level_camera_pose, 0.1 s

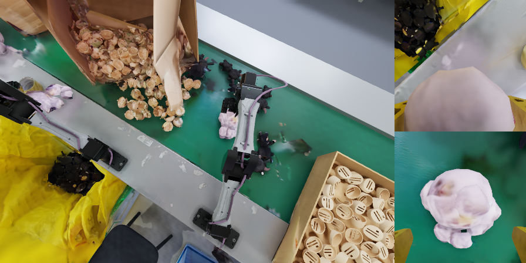R 187 811 349, 3 99 15, 98 0 -20, 94. L -810 800 392, -4 100 -5, -33 3 94, 76. Camera 910, 0 95 30, 100 0 0
R547703337503599515598500480094 L297700348496600495467503594076

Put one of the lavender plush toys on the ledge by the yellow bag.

L296708348496600496453501588037
